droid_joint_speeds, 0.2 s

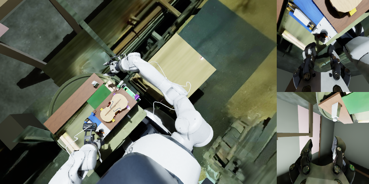R joints -60 -64 78 -81 119 42 -40, 565 -180 201, 58 61 -54, -75 66 -7, 67. L joints -50 -50 52 -136 -30 26 -38, 274 151 271, 12 -10 -99, -69 -72 -1, 40. Camera 231 -151 1132, 7 -8 -99, -73 -68 0

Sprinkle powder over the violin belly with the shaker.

[0.36, -0.23, -0.35, 0.29, 0.00, -0.15, -0.50, 0.43, 0.00, 0.00, 0.00, 0.00, 0.00, 0.00, 0.00, 0.66]
